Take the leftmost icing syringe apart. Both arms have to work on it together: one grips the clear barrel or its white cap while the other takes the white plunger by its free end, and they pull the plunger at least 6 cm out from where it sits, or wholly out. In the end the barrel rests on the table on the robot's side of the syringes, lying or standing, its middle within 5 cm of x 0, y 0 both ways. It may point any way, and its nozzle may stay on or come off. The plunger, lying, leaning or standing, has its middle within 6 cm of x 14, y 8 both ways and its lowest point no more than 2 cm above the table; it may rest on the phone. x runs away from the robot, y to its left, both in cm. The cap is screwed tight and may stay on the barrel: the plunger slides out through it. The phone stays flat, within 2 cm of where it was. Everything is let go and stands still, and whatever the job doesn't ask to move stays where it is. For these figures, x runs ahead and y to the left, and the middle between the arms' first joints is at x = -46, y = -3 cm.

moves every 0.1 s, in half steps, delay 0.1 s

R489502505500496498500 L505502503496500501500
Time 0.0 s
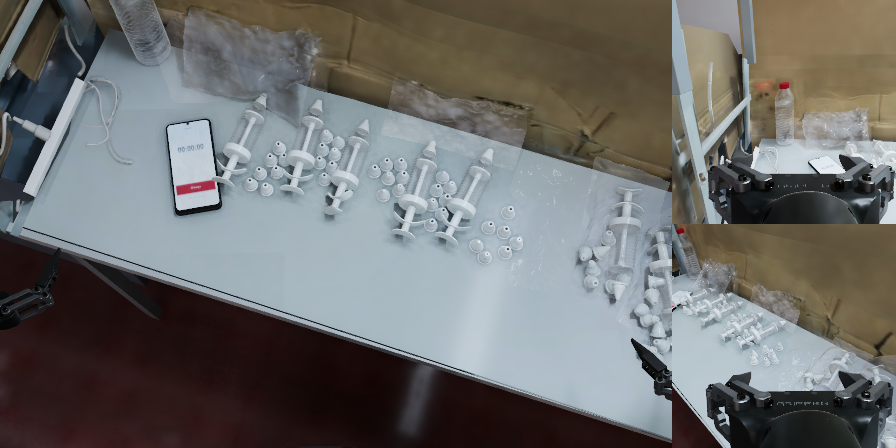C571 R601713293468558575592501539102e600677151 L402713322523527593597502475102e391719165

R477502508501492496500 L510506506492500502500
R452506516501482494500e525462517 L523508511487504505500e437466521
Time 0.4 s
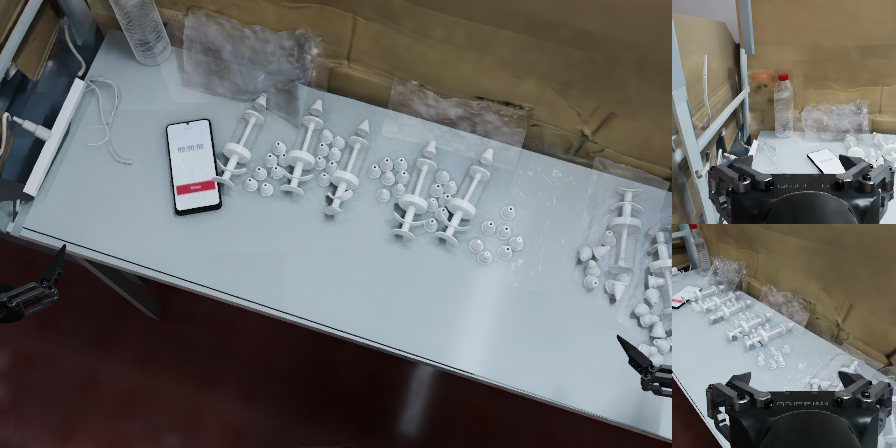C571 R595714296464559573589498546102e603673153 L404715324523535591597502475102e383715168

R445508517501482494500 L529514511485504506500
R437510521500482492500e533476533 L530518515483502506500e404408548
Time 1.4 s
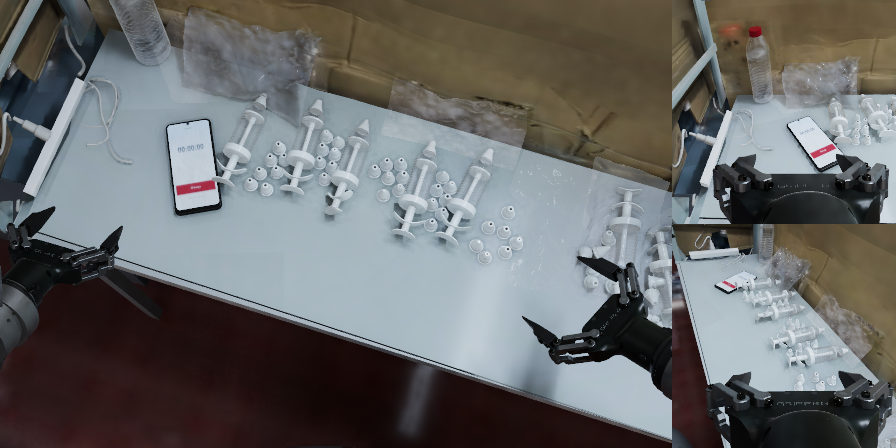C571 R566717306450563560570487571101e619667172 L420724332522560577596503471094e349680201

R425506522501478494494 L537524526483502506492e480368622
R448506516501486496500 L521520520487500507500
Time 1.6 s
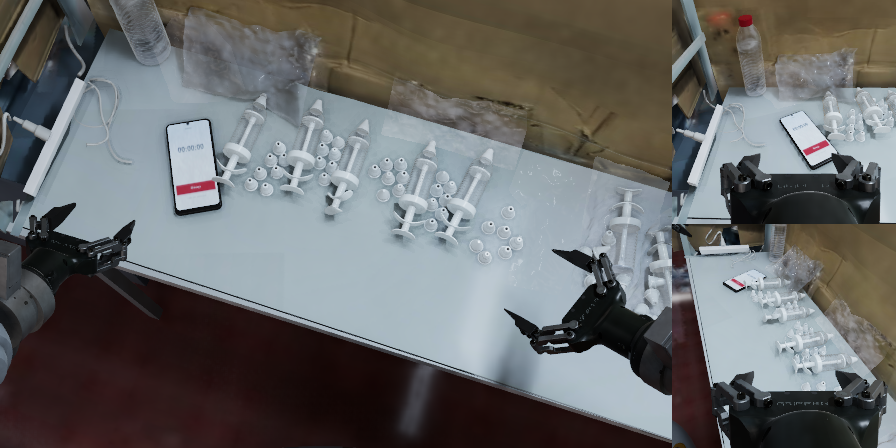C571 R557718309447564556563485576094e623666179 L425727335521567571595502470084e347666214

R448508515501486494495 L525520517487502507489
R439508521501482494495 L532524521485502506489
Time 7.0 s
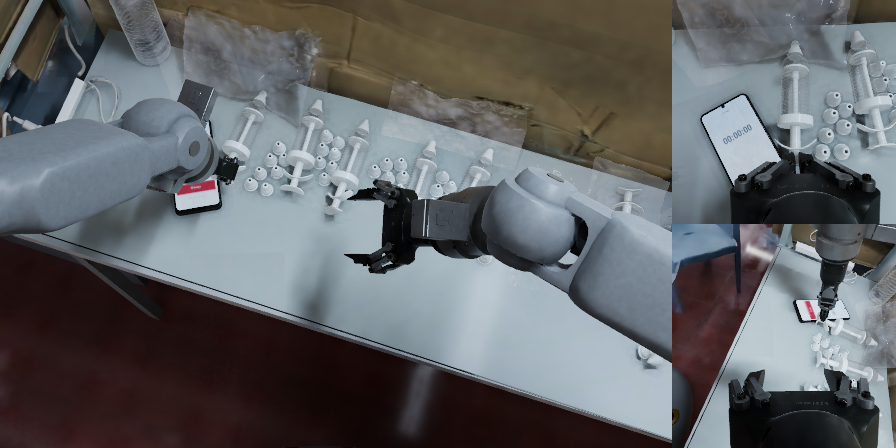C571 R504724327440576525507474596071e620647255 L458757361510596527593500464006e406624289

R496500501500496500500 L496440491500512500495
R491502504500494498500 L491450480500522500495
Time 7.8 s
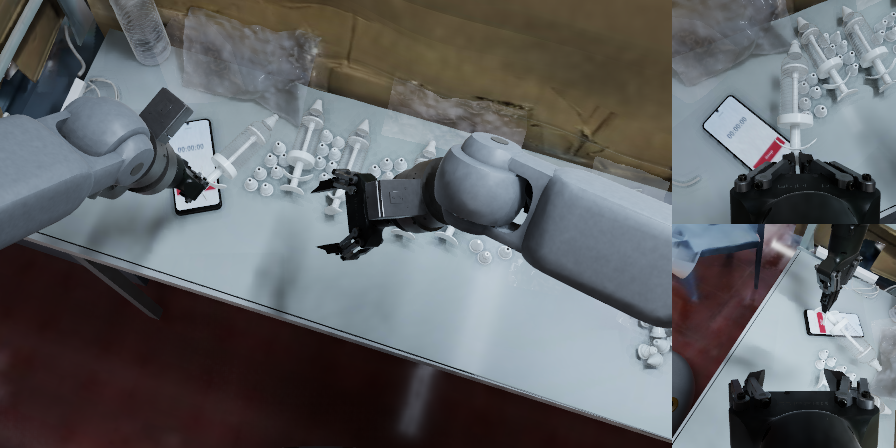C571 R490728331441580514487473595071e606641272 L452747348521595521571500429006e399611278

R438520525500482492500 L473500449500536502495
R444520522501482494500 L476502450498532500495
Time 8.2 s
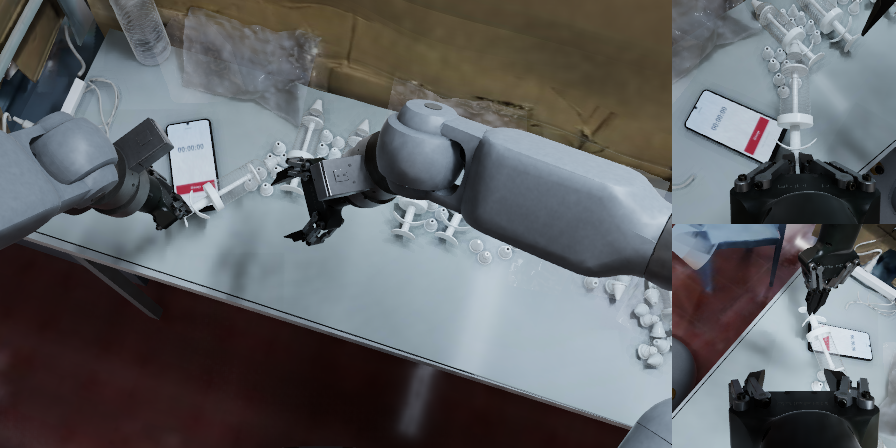C571 R479731335444582508475473593071e594640283 L447747339524596516553501415006e397608274

R470514511499492496500 L488500474500516498495e504486491
R471514509500492498500 L486500477498516500495
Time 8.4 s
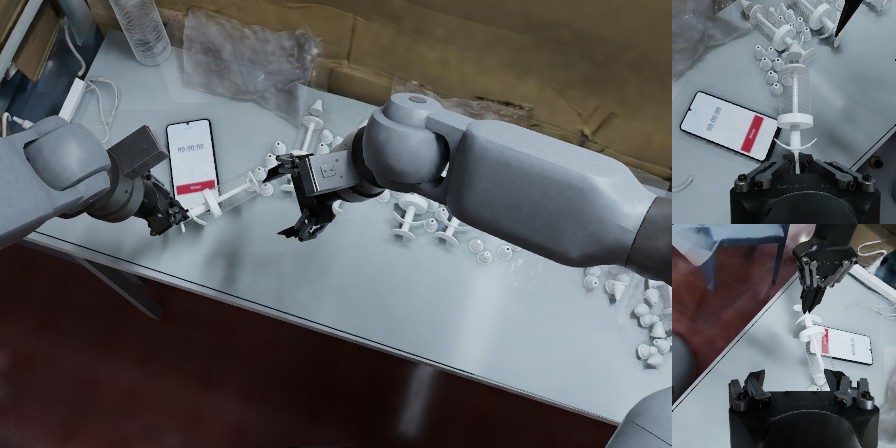C571 R476733336445583506471474592071e590640286 L446747336526596514547500412006e397607273

R480512509501494498500 L490500482500512500495
R484510504 L494500485500510500495
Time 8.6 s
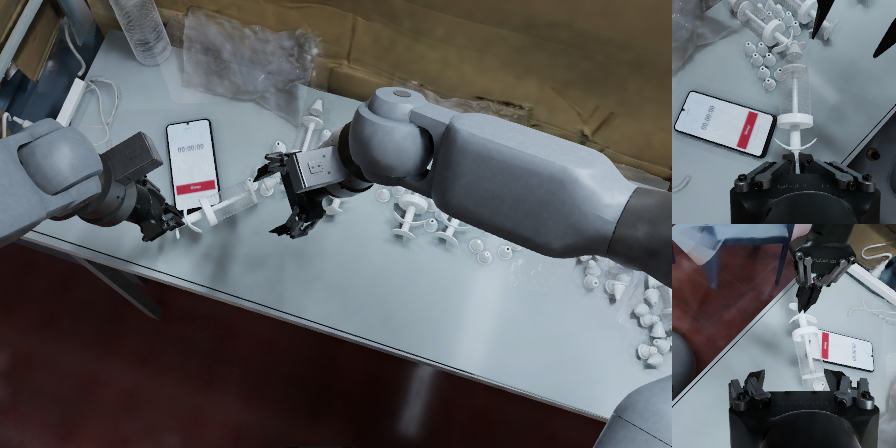C571 R474734337445583506469473591071e587641288 L445747335526596513543501410006e397606272

R488506501500496498500 L497502486498506500495
R490506502 L496500491500506500495
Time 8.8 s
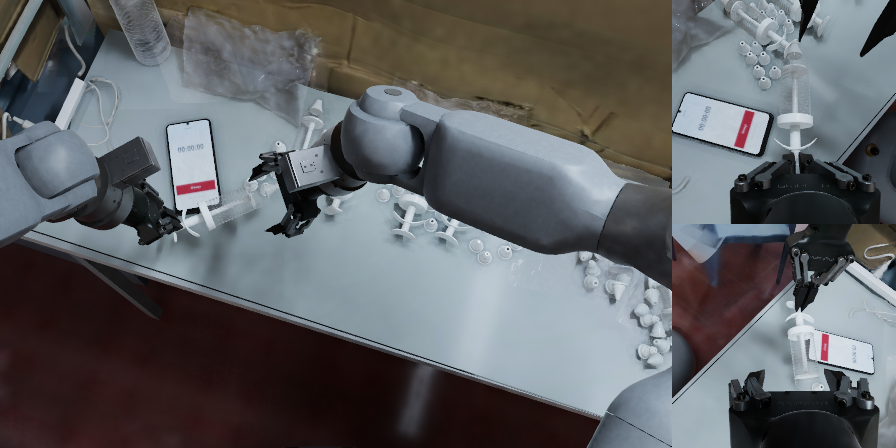C571 R473734338445584506468473591071e586641289 L445747334526596512541500409006e397606272

R493506504 L496500491500508500495
R492508500 L495500489500506500495
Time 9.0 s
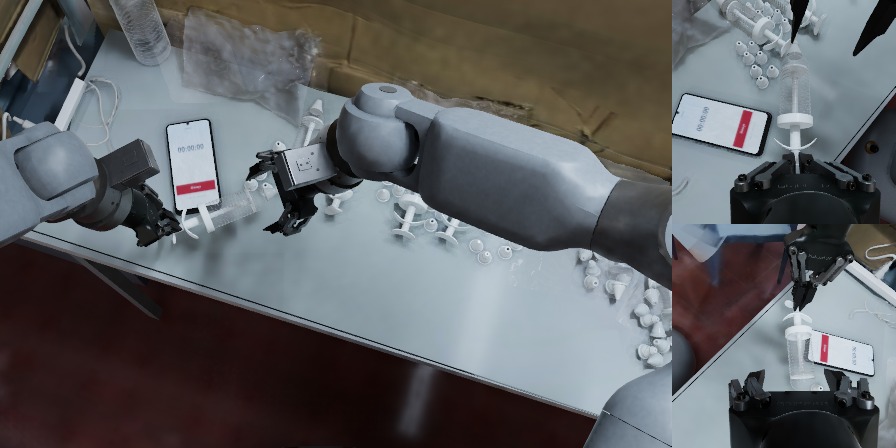C571 R472735338446584505468474591071e585641289 L444747333527596511538500407006e397605272

R492508500 L496500491500506500495
R490508502 L496500491500506500495
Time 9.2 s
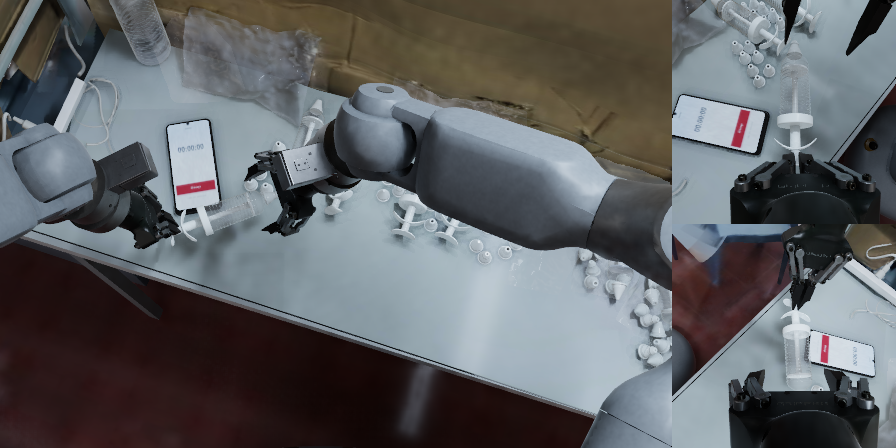C571 R471735338446584505468474591071e584641290 L444747332527596511536500407006e397605271

R491506504500498500500 L496500491500506500495
R494504501 L498500492
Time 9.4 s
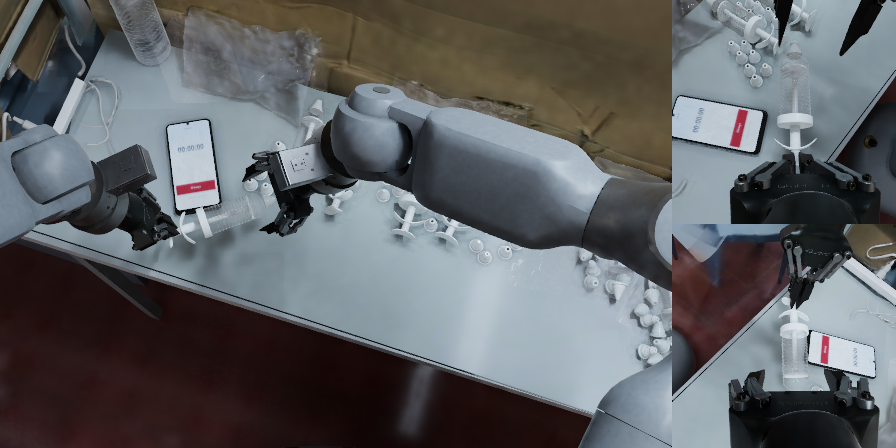C571 R470736338446584505467474591071e583642290 L444747331527596510534501406006e397605271

hold
hold
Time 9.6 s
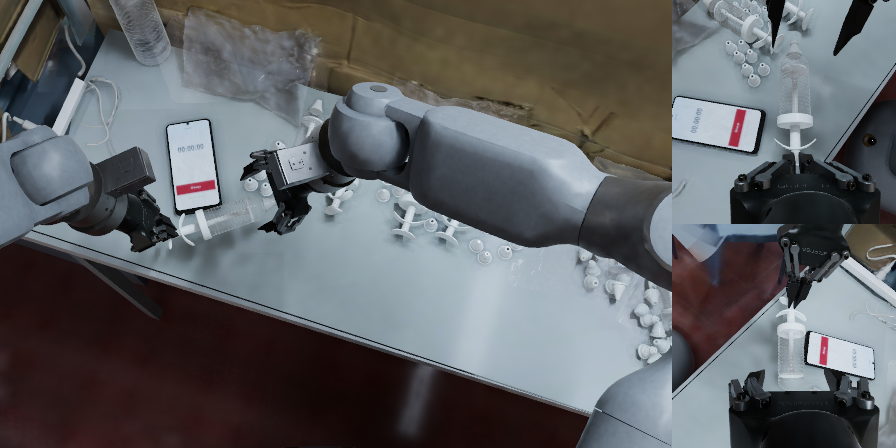C571 R470736339446584505467473591071e583642291 L443747331527596510533501406006e396605271

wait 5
R487516499
R475534500
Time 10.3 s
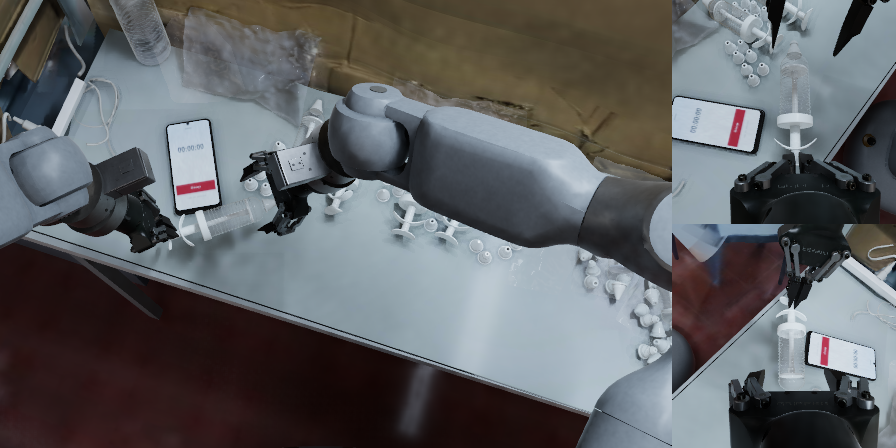C571 R469737339446584505467473591071e582643291 L443747331527596510533500406006e396605271

R465552498498500500493
R461560501500500500493
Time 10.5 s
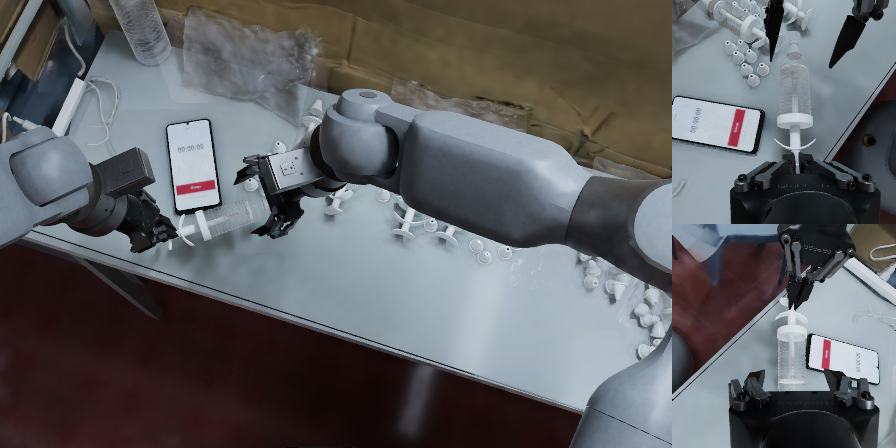C571 R465742339445584504467474591069e579645293 L443747331527596510533500406006e396605271

R475542500500500498495
R485524497500500498493
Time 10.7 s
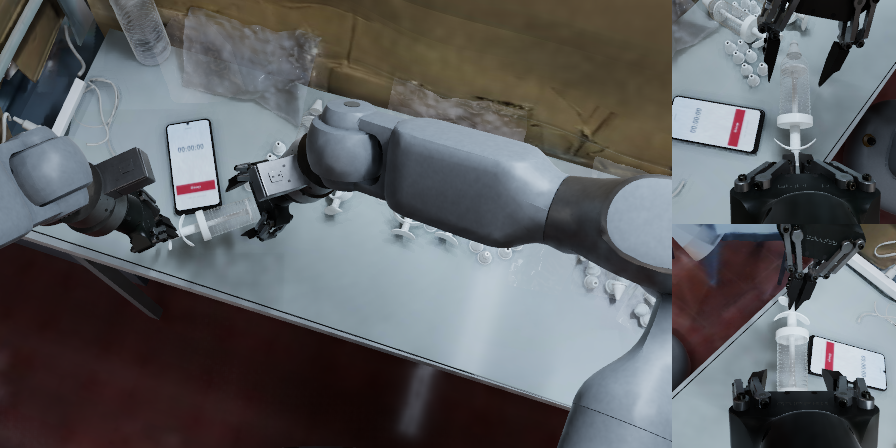C571 R462747338446584504466474590065e576648295 L443747331527596510533500406006e396605271

R489518505500502500494
R492514502500500500460
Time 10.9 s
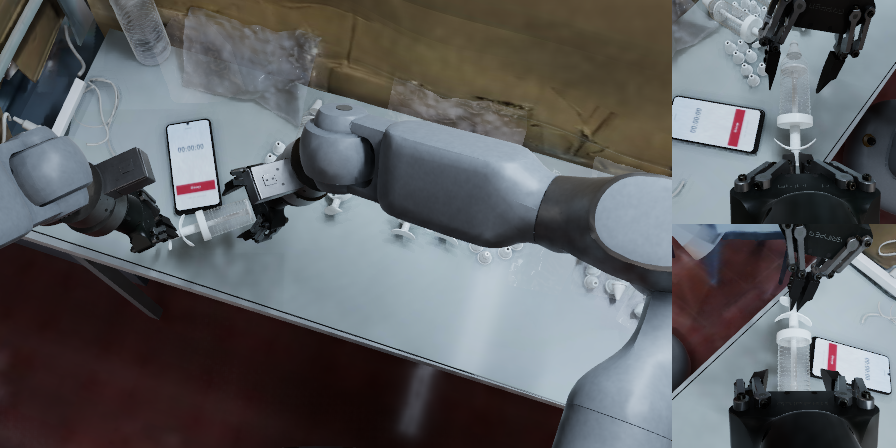C571 R461748338446584504467474590061e575649296 L443747331527596510533500406006e396605271

R498506500500500500460
R500502502500500500460
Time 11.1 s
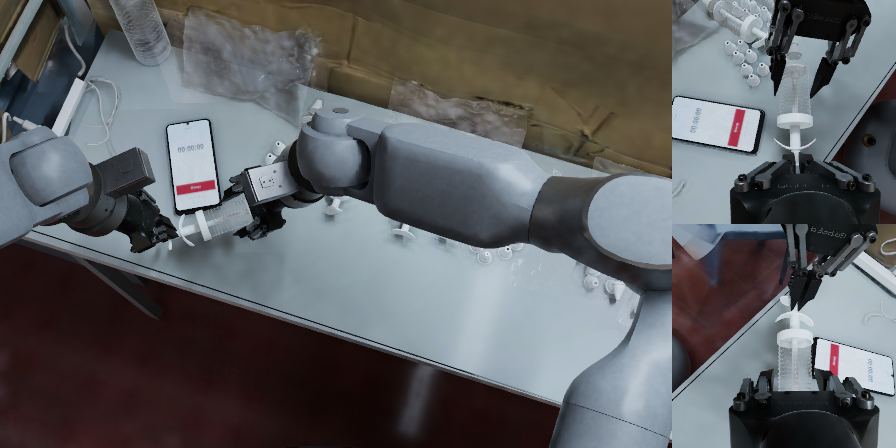C571 R460749338446584504466474591035e574650296 L443747331527596510533500406006e396605271

R502502501500500500466
R502502501500500500466
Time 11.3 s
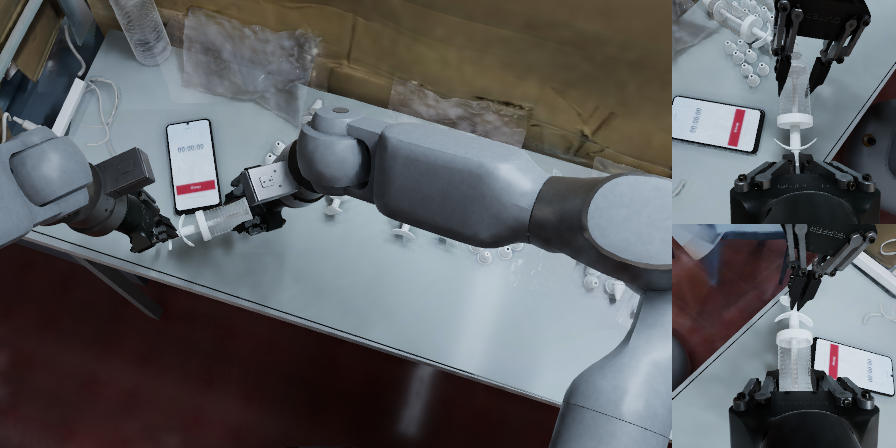C571 R460749338445584504466474591035e574650296 L443747331527596510533500406006e396605271

R502502501500502500466
R507502502 L496500499
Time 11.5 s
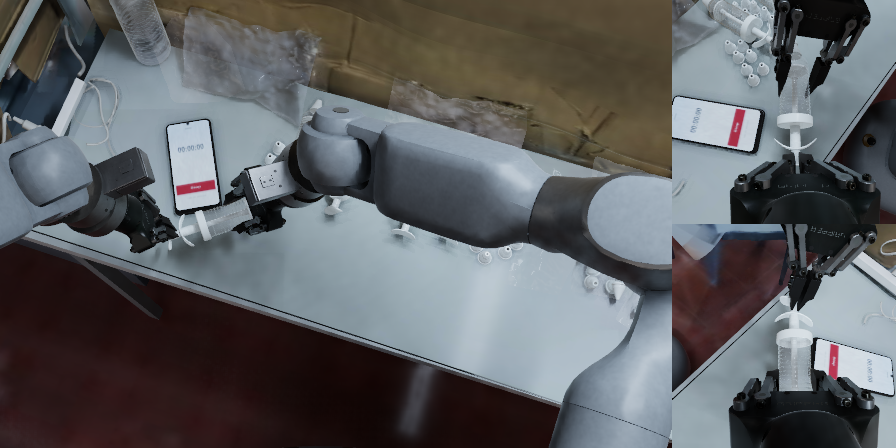C571 R460749338445584504466474590035e574650296 L443747331527596510533500406006e396605271

R511502504 L491500498
R525502510 L480500494
R539504515 L471500490
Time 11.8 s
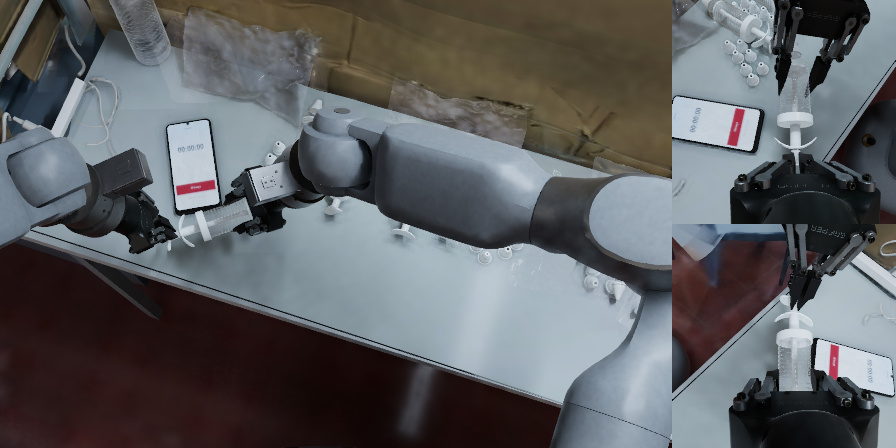C571 R461749338445583504466474590035e575650296 L442746330528596510533500406006e395605270

R553506522 L460500487
R548502521 L464500488
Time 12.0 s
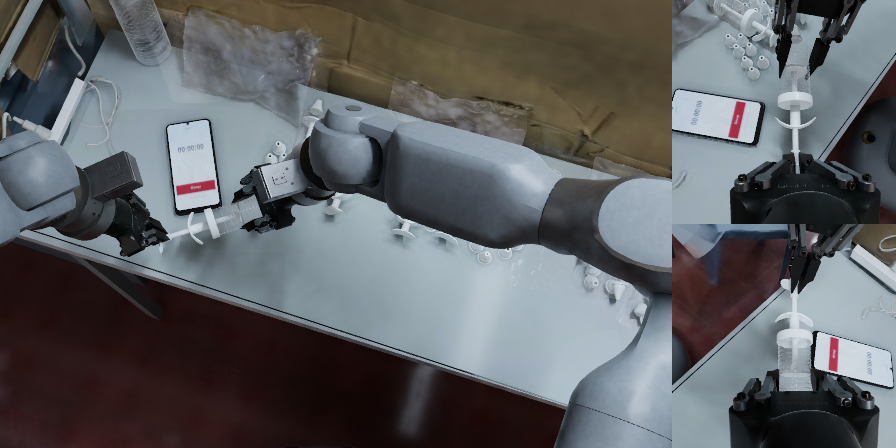C571 R466749340445583504467474591035e578650295 L438747329527596510533500406006e393605268

R532500515 L478500493
R528500512 L482500494
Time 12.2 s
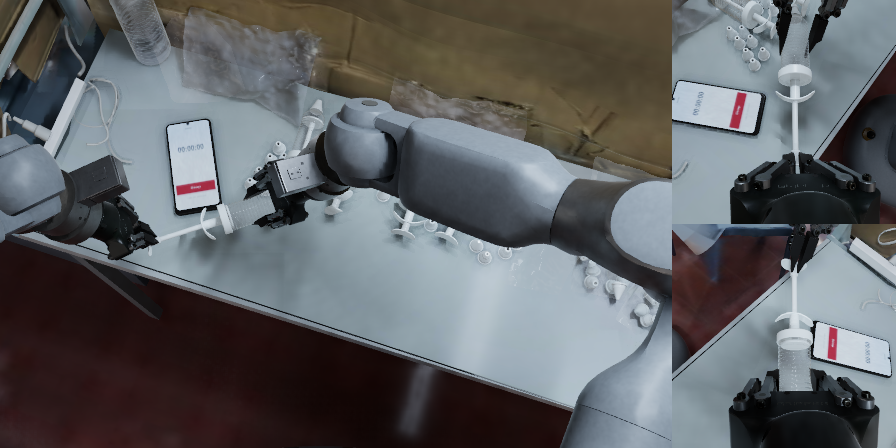C571 R469750342445584504467474591035e579649294 L435747328527596510533501406006e392604267

R527498510 L482498492
R528500514 L480500493e481504488
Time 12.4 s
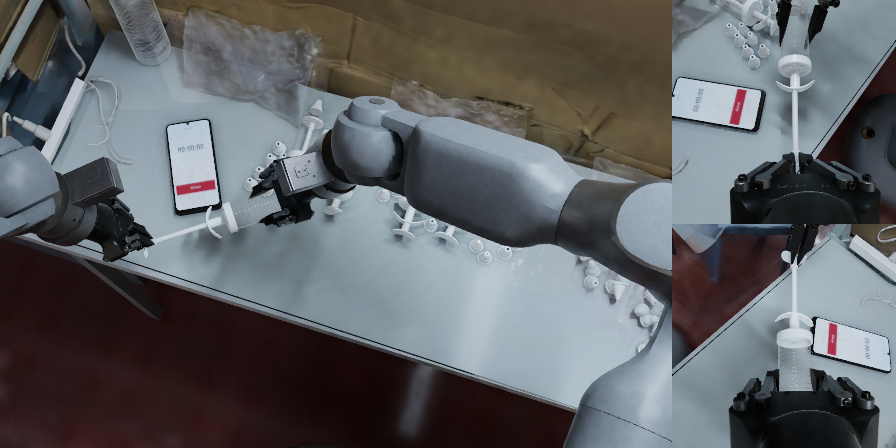C571 R472750342445584504467474591035e581649293 L434746327527596510533500406006e391604266

R523500511 L486500495e481506490
R518500508 L491500496
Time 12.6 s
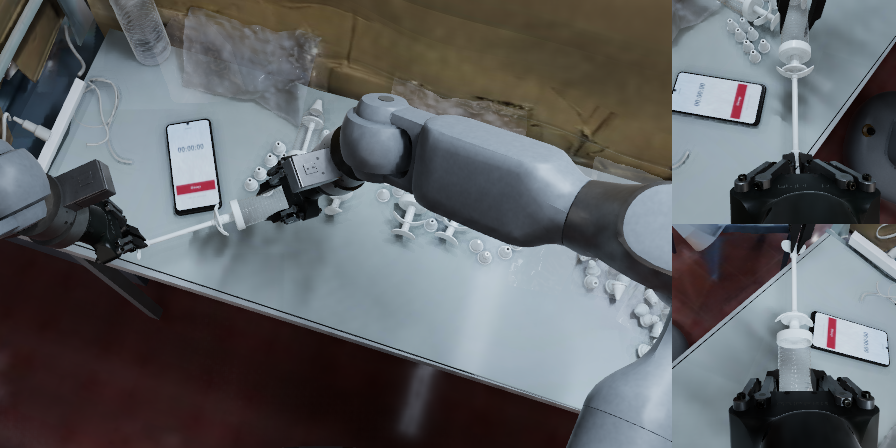C571 R473750343445584504467474591035e582649293 L432747327527596510533501406006e389605265

R516498508 L493498498
R514498507 L491500496
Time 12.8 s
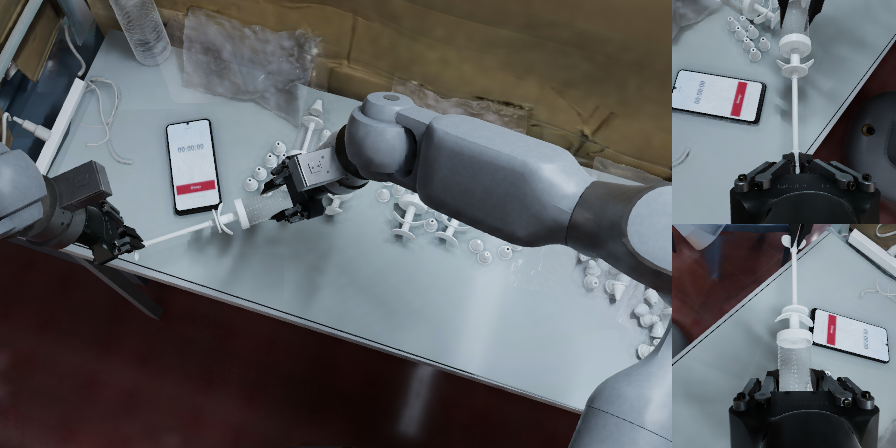C571 R474750343445584504467474591035e582649292 L431746327527596510533501406006e388605264

R514498509 L491500496
R514500507 L493500496
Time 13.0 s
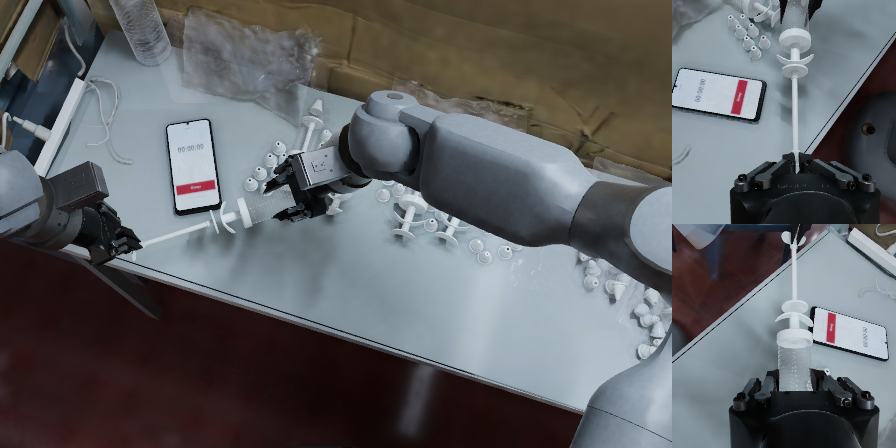C571 R476750344445584504467474591035e583649292 L430746326527596510533500406006e388605264

R514498507 L493500496
R510498506 L495500497
